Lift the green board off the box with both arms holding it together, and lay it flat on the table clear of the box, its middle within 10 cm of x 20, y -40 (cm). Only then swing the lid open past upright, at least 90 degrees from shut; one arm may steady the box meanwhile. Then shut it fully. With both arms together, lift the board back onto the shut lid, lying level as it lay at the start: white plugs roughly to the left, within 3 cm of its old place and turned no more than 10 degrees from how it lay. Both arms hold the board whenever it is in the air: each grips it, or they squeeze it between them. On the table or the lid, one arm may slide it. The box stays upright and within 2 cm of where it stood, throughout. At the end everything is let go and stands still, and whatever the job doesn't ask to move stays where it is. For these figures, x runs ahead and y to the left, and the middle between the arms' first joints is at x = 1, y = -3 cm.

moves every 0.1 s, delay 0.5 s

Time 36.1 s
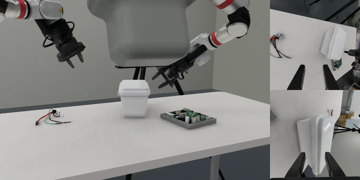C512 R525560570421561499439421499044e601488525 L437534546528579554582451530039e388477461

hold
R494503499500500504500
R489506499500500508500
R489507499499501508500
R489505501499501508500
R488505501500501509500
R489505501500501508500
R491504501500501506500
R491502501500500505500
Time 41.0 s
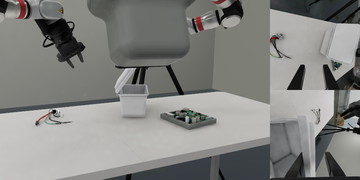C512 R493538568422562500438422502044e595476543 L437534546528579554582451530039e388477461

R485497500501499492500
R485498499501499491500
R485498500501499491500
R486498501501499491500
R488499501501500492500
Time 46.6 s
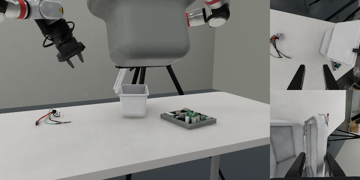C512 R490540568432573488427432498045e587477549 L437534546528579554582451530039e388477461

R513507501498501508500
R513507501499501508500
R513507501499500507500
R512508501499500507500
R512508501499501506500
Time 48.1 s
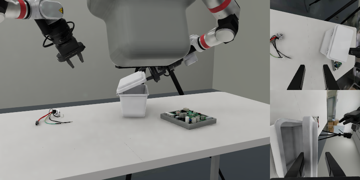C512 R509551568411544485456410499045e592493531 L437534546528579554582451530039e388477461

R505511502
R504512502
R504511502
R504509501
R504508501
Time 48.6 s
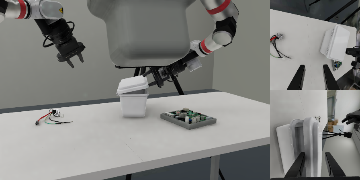C512 R513557568411543485457410501045e590496530 L437534546528579554582451530039e388477461

R505506501
R507504501
R505501501
R506496501501500499500
R510493501
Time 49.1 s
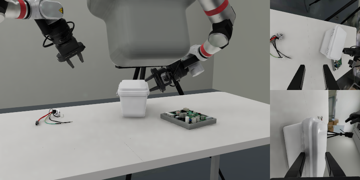C512 R515563568411543485457410501045e587498530 L437534546528579554582451530039e388477461

R511495501500500498500
R510494500500500497500
R510491501
R512491500501500497500
R507495501
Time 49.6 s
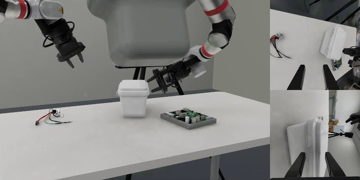C512 R519562569411543485456410500045e588497530 L437534546528579554582451530039e388477461

R503499500
hold
hold
hold
hold
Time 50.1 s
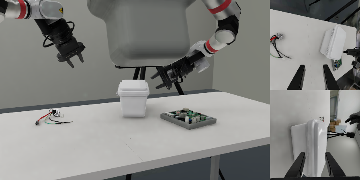C512 R523559569413547485452412500045e593493529 L437534546528579554582451530039e388477461

R511507497502498496500e504498499
R538523486507493487500e514491495
R572539474512485477500e525481490
R597545463514479470500e530474487
R604537462513476470500e529471487
R592524466509477475500e523474489
R561512477505484484500e514482494
R525503490501493494500e506492498
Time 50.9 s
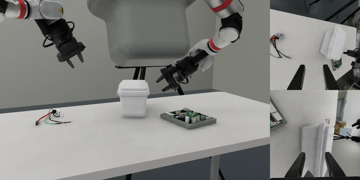C512 R538568563425563482439423485045e598489527 L437534546528579554582451530039e388477461

R505500497
hold
hold
hold
R499506500
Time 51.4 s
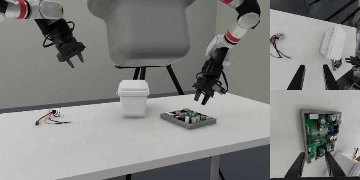C512 R574579550459588475426452453045e608479523 L437534546528579554582451530039e388477461

R498512499
R498515498
R498515498
R498514498
R497514498
R495513497
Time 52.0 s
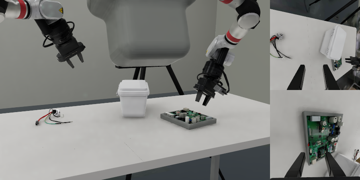C512 R574581550459588474426452453045e607481523 L437534546528579554582451530039e388477461

R493513495
R494511496
R492506495
R489501493
R487500491
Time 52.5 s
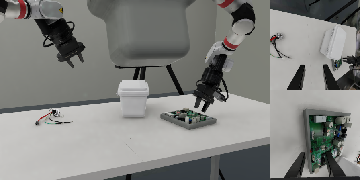C512 R573588549459588474426452453045e604486523 L437534546528579554582451530039e388477461

R489500490
R488500490
R488500489
R489501490
R489501490
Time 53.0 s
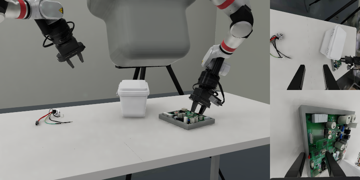C512 R568591546459588475426452453045e602488522 L437534546528579554582451530039e388477461

R488500490
R488500489
R488500490
R489500490
R493500493
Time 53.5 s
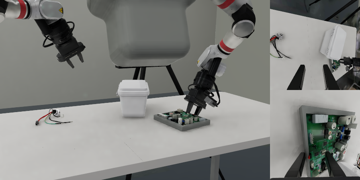C512 R562591542459588475426452453045e603488521 L437534546528579554582451530039e388477461

R494500493
R492501493
R491500492
R492500493
R494500494
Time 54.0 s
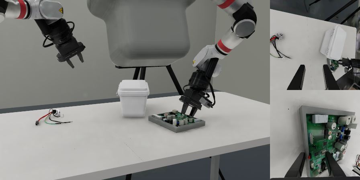C512 R556591539459588474426452453045e603488520 L437534546528579554582451530039e388477461

R500495498501500499500
R504490500501500498500
R505491502501500498500
R505493503504500494500
R506493504507500489500
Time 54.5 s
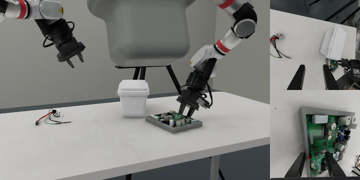C512 R553591537460588475426452453045e604487520 L437534546528579554582451530039e388477461

R507492502508499488500
R506493503508499488500
R503496501505499493500
R500498499
R501500498
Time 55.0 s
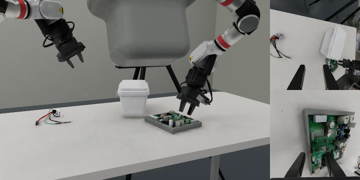C512 R555587538469593480421463452045e606484521 L437534546528579554582451530039e388477461

R501500498
R501500498
hold
hold
hold
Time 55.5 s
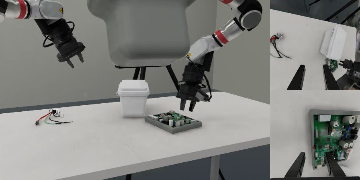C512 R556585539478597487418475449045e608481522 L437534546528579554582451530039e388477461

hold
L504504500499501500500e502503502
L512515499499504501500e506510507
L526529497498508502500e512520513
L542542494497512502500e519528519
L558550491497517503500e526534525
L571554486498523505500e534536529
L582553480500528507500e541536532
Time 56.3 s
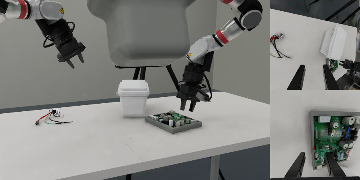C512 R556585539479597487418475449045e608480522 L439537546528580553583452528039e390480463

L589550473502532508500e547533533
L592543468505535509500e552528532
L588535465508537511500e555522530
L582527464511538511500e555517527
L573519467513536510500e552511523
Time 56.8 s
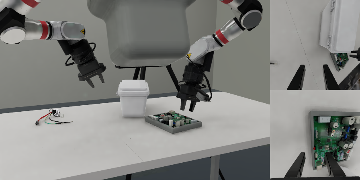C512 R556585539479597487418475449045e608480522 L468562540537584540592460500039e404494474

L562513471513533509500e548506519
L549508476513528508500e540503514
L535504483511521506500e530501509
L521502489507513503500e518500505
L508501496503505501500e507500502
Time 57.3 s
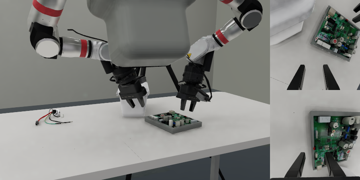C512 R556585539479597487418475449045e608480522 L510579523542586528577483438039e428505487

hold
hold
hold
hold
R500503501500500500483 L502503501
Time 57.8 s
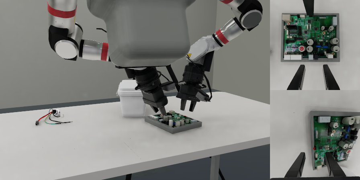C512 R556585539479597487418475449045e608480522 L525581516544586528554500416039e442506492

R500506501500500500483 L502507502
R498506501500500501490 L501507502
R497505501 L501507501
R498505501 L501507500
R498505501 L501506500
R497504502 L501505500
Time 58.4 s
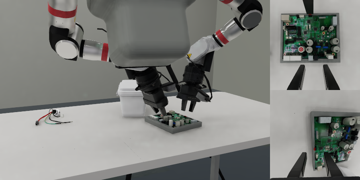C512 R557586538479597487418475449029e607481522 L526582516544585528554500416039e443507492

R497504502 L501505499
R498504502 L501505499
R498503501 L501504499
R498503501 L501504499
R497503502 L501504499
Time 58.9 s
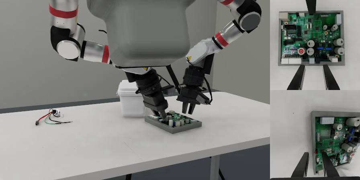C512 R556588538479597487418475449029e606483522 L526585518544585528554500416039e444507492

R498503502 L501504499
R498503501 L501503499
R498503501 L501503499
R498503501 L502503499
R498503502 L501503499
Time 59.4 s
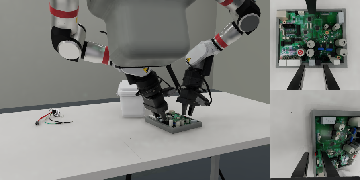C512 R556590538478597487418475449029e606484521 L526587518544586528554500416039e445507492

R498503501 L501503499
R497503501 L501504499
R498503501 L502504498
R498503502 L501503498
R498503502 L501502499
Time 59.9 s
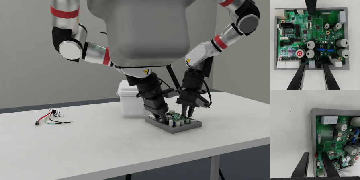C512 R556591538479597487418475449029e605485521 L527588518544585528554500416039e446507491

R497502501 L501502499
R498501501 L501501498
R498500501
R498500501
R498501501
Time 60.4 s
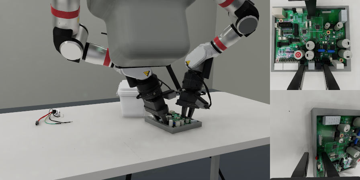C512 R556593538479597487418475449029e604486521 L527590518544586528554500416039e447508491

R498501501
R498500501
R498500501
R498501501
R498501501
R498500501
R498500501
R498501501
R498501501500500500472 L501501498499500500461
R498500501500500500472 L501501498499500500461
R499500501500500500485 L499501500500500500474
R499500501500500500489 L499501500500500500474
R499501501500500500489 L499501499500500500474
R499501501500500500489
hold
